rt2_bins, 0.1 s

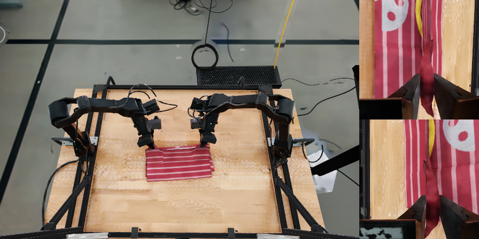R 16 -89 86, -67 27 -69, 72 3 -70, 12. L 6 139 90, -62 -38 -69, -72 -8 69, 12. Camera -285 10 1033, 41 0 -91, 1 -100 0

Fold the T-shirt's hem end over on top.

0 129 128 124 128 128 128 255 129 128 124 128 128 128 255
